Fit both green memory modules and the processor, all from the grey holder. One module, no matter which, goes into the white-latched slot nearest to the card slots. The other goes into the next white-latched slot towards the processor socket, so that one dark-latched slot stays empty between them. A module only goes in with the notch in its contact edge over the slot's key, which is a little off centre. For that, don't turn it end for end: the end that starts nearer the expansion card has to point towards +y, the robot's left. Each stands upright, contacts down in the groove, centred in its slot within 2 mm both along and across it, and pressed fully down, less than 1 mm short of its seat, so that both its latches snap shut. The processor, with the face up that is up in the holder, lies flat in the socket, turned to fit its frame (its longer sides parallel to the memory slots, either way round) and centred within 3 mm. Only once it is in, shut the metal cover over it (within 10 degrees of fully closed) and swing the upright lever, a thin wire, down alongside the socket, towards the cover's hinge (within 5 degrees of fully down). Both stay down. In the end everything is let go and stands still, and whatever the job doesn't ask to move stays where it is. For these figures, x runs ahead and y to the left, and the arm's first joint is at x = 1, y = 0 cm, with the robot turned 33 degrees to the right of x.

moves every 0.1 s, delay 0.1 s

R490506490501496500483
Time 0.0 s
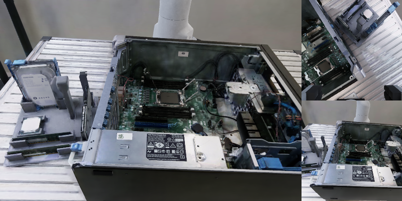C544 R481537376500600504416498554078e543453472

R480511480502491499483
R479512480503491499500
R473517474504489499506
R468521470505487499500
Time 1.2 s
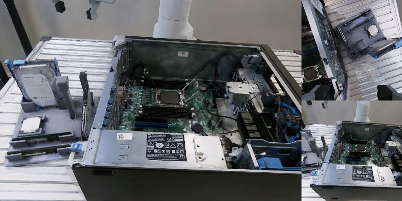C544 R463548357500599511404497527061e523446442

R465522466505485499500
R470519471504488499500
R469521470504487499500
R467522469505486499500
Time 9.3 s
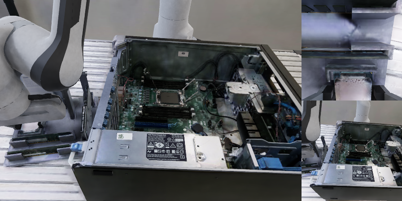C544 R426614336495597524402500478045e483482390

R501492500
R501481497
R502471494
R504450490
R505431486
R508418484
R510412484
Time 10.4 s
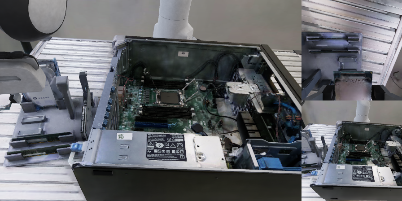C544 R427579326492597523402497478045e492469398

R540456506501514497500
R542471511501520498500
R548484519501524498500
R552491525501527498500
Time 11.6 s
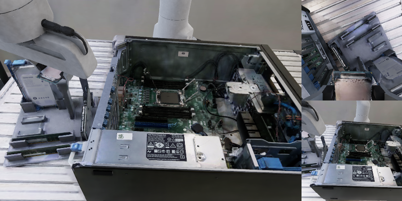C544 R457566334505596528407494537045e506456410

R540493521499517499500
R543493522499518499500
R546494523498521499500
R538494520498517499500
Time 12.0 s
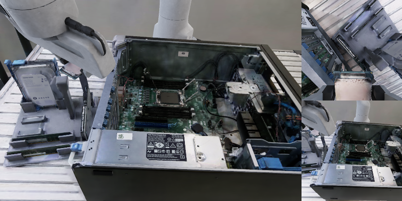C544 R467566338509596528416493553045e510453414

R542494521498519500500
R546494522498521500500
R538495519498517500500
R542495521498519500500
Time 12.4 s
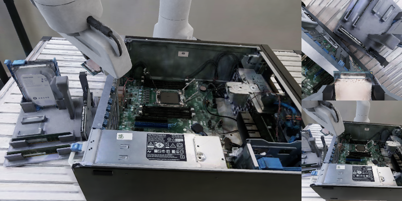C544 R477566342513596526428491568045e513451419

R545495523498521500500
R537495520498517500500
R541495522498519500500
R544494523498522501500
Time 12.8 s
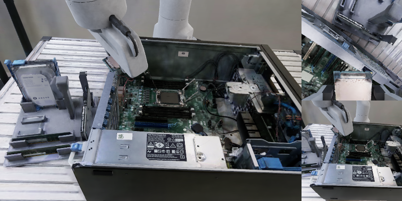C544 R487566345516596525441490580045e517449425

R537495520497517500500
R540495521497519501500
R543495523498521501500
R536495520498517500500
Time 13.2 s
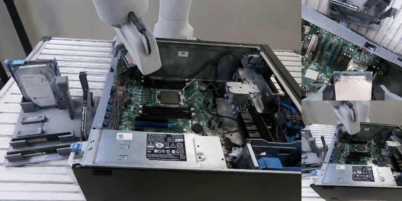C544 R497565349519596521458488590045e520447431

R536496520498519500500
R536497520498522501500
R534500519498526501500
R531501519498527501500
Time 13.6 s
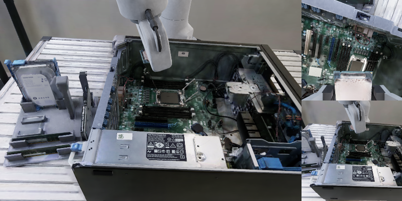C544 R506565353522596518477487597045e524446436

R532511520498521501500
R533520521498514500500
R532524520498509500500
R525533517498505500500
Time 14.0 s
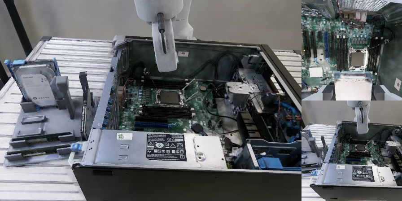C544 R515569356524596513497487599045e526446440

R517539513498503500500
R511546510
R508538507
R506539505
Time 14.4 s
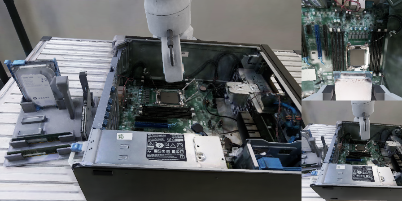C544 R519579359523597511501488599045e526446435

R504538503
R503534503
R503532503
R503527502
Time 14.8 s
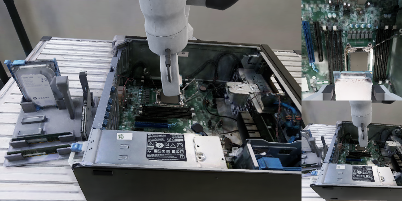C544 R520589360523597511502488599045e523448425

R503523501
R503519499
R503516499
R503514498
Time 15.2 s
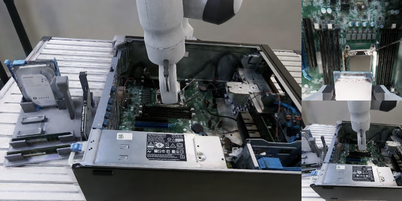C544 R520596361523597512502488599045e521450418

R503510499
R503509499
R503509499
R503507499
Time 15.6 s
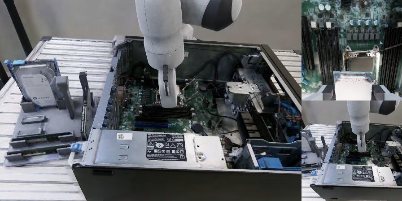C544 R520599361523597512502487599045e520452414

R503507499
R502507500
R502505500
R502504500
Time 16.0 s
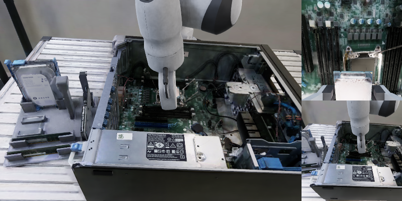C544 R520600361523597512502487599045e520452413

R502503500
R502502499
R502502500
R502501500
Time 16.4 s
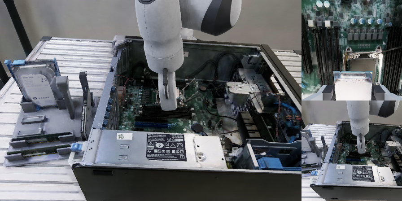C544 R520601361523597512502488599045e520453412

R502501500
hold
hold
hold
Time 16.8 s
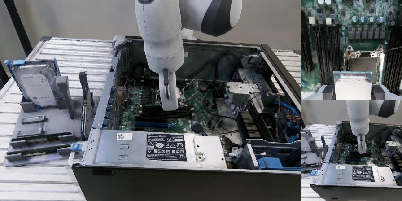C544 R520601360524596511500489599045e520453412

hold
R501505503
R501510505
R501513510
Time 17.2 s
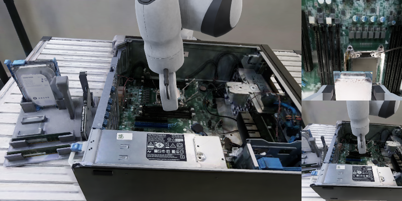C544 R521601360524596510500489599045e520453411

R501514514
R500511513
R499508514
R498506513
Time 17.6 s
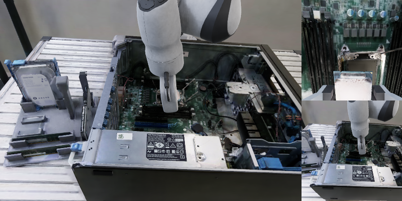C544 R521605363525596511500489599045e519455408

R498504512
R497504511
R497504510
R497504508
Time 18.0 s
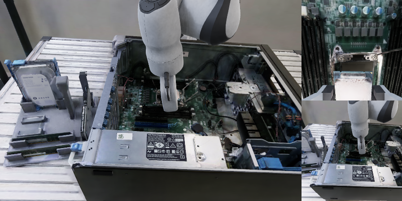C544 R521607365524596511500489599045e519455406

R497504506
R497504505
R497503504
R497503503
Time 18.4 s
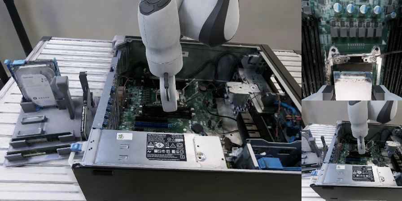C544 R521608366524596511500489599045e518456405

R497502503
R498502502
R498501502
R498500501
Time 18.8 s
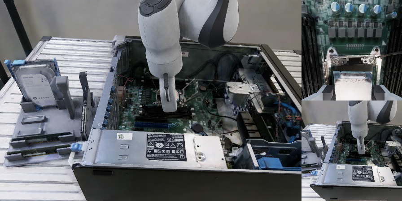C544 R521609367524596511500489599045e518456405

R497500501
R497500501
R497500501
hold
hold
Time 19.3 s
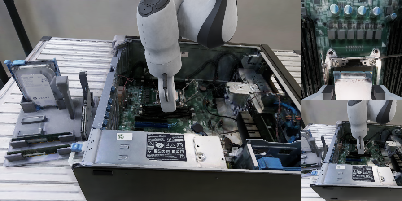C544 R521609367524596511500489599045e517456404

hold
hold
hold
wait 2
R500500501500500500514
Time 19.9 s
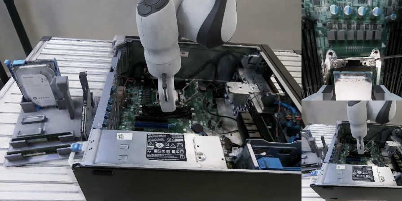C544 R521609367524596511500489599045e517456404

R500500501500500500508
hold
hold
R500500501500500500505
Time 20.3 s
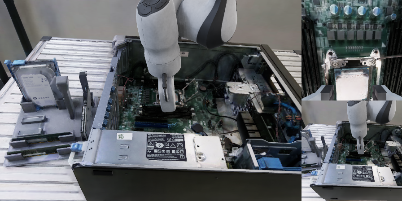C544 R521609367524596511500489599050e517456404

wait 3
R500496500
R500492500
R500489494
R500485488
R500481486500500507500
R500479486500500513500
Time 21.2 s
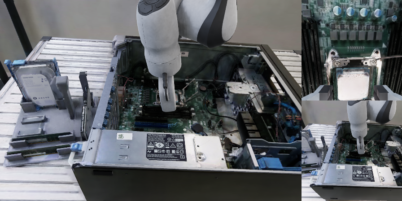C544 R520608366523597510499490599052e518456405

R503477488499500519500
R505476492498500522500
R506480497498501517500
R505485501498502510500
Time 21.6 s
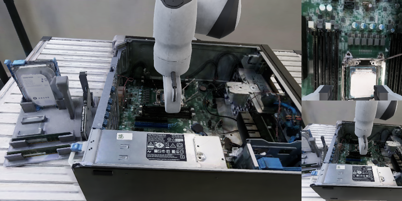C544 R520604361506599511498489599052e522454409

R502489502498503504500
R499492502498503502500
R498493502499503502500
R499494502499503502500
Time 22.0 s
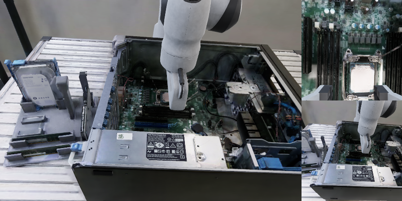C544 R521602362501600510498490600052e524453411

R501494501
R502495501
R502497501
hold
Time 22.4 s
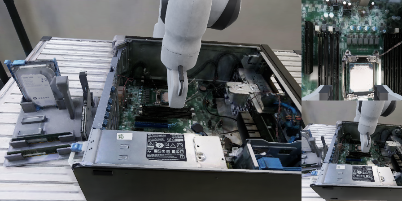C544 R521601362500600509501491600052e524452413

hold
hold
hold
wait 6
R500506500501499500460
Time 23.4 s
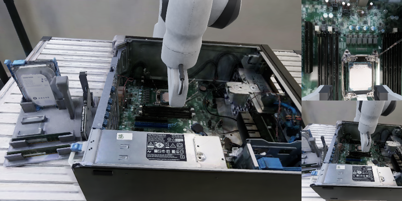C544 R521601362500600508501492600052e524452414

R500511501502499500460
R500516503503500500464
R500519503503500499486
R500520502
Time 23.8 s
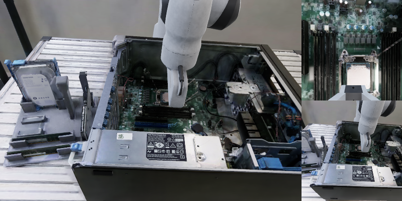C544 R521602363500599510501490599000e524452412

R501518500
R501515497
R500514497
R500513497
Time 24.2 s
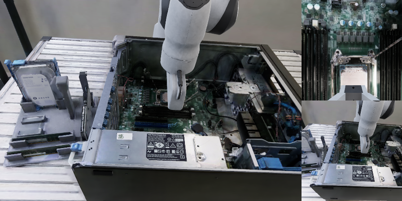C544 R521606366499599513501487599000e524454408

R500511496
R500510495
R500510495
R500510494
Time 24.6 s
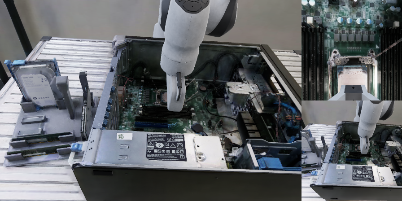C544 R521608366499599513501487599000e524455406

R499511494
R499510494
R499508494
R500507494
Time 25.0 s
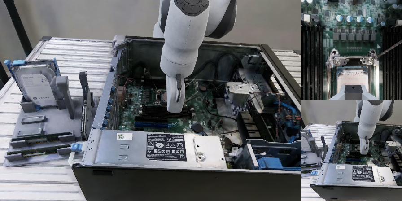C544 R521609366499599513501487599000e524456405

R500506494
R500505494
R499505494
R499505495
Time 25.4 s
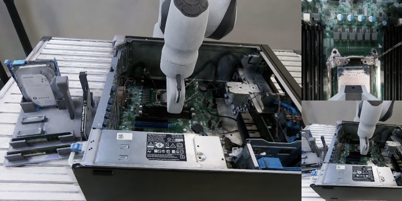C544 R521609366500599512501488599000e524456404

R499504497
R499504497
R499504497
R499504497
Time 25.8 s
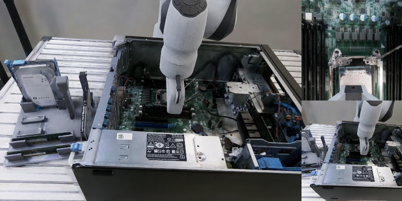C544 R521609365501599512501488599000e524457403

R499504498
R499504498
R499504498
R499504498
R499504498
R499504498
R499504498
R499504499
R499504500
R499504501
R498504502
R498504503
R498504504
R498504505
R498504506
R497504506
R497504507
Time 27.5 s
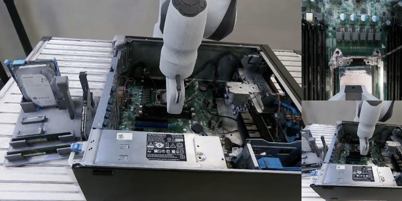C544 R521609365501599511501489599000e524457403

R497504507
R497504507
R497504507
R497504507
R497504507
R497504507
R497504507
R497504507
R497504507
R497504507
R498504507
R497504507
R497504507
R498503505
R499501502
R499500500
R500498498
R499491494
R499484491
R499475490500500501500
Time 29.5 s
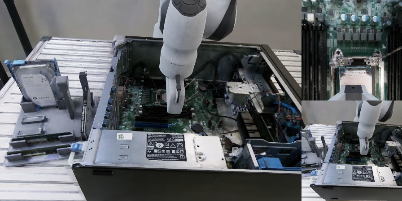C544 R521609364501599510501490599000e524456404

R499467492499500501500
R500470497
R502475502
R502483506
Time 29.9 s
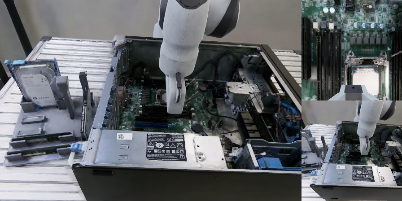C544 R520605360501600508501492600000e524455407

R502488509
R502490510
R502491510
R502491508
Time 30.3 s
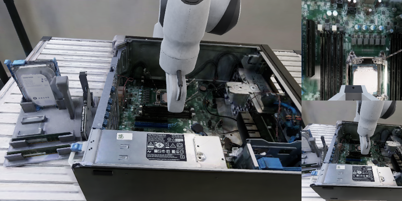C544 R520603360500600509500491600000e524453410

R502492505
R502494502
R501497501
hold
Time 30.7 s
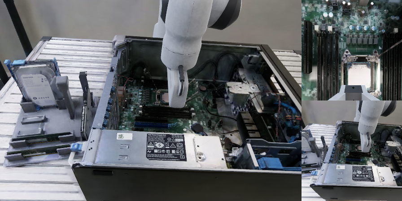C544 R521601362500600509500491600000e524452413

R499502499
R499503499
R499503499
R499503499
R499503499
R499503499
R499502499
R499502499
R499507499
R499512500501500500500
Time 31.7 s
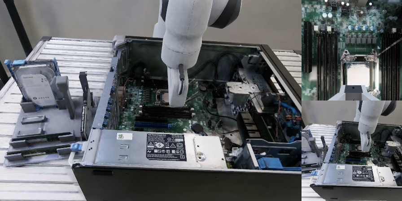C544 R521601362500600509501491600000e524452414

R499516500
R499518499501500500500
R499517499
R500516498
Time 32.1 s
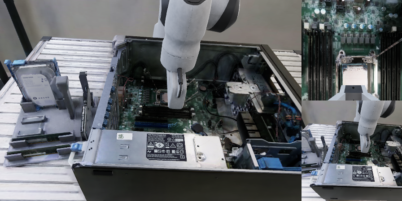C544 R520604364499599512501488599000e524453410

R500512497
R501510497
R501509497
R501509496
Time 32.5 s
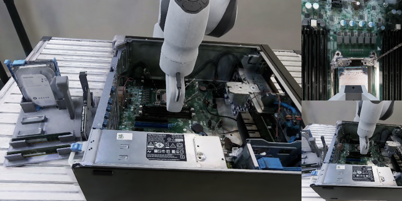C544 R520607365499599513501487599000e525455406

R501508496
R501508495
R501508495
R501506494
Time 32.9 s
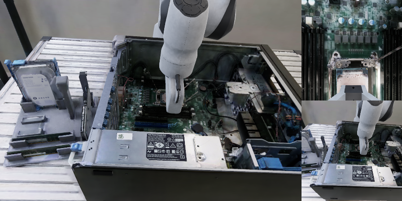C544 R520609366499599513501487599000e525456404

R501504494
R501504494
R501504494
R501504494
R501504495
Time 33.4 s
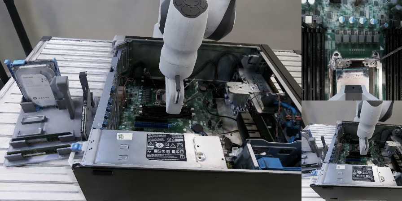C544 R520609366499599512501488599000e525456404

R501504495
R501504496
R501504496
R501504496
R501504496
R501504496
R501504496
R501504496
R501504496
R501504497
R501504498
R501504499
R501504500
R501504501
R502504502
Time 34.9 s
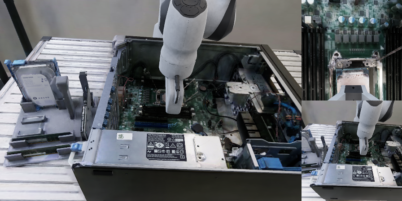C544 R520609365500599512502488599000e524457403

R502504503
R502504504
R502504505
R502504506
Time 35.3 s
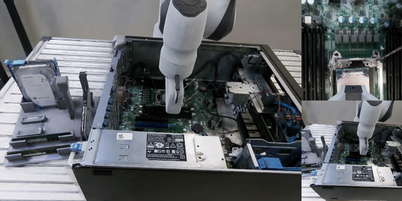C544 R520610365500599511502489599000e524457403

R502504507
R502504508
R502504508
R502504508
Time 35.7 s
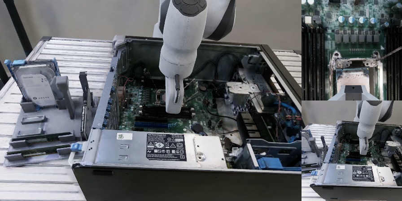C544 R520610365499599511502490599000e524457403

R502504508
R502504508
R502504508
R502504508
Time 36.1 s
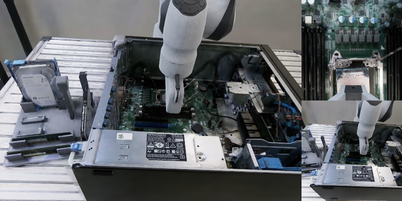C544 R520610365500600510502490599000e524457403

R502504508
R502504508
R502504508
R502504508
R502504508
R502504508
R502504508
R502503506
R501502504
R501501502
R500499500
R500496497
R500493495
R501487492
R501481490
R501474488500499499500
R501467489498499499500
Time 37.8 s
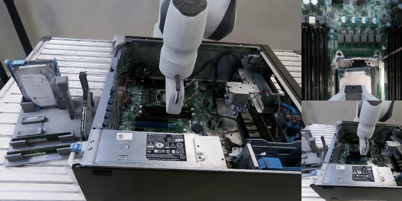C544 R520609364500599511502489599000e524456404

R501470493
R500476497
R500482501
R500486504
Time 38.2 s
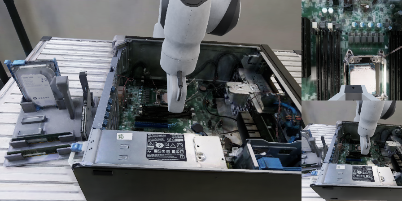C544 R521604361500600508502492600000e524454409

R500488505
R500489505
R499489504
R499491503
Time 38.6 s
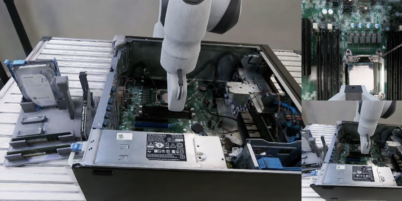C544 R521603361501600509501491600000e524453410

R500494502
R501497501
hold
R500502499
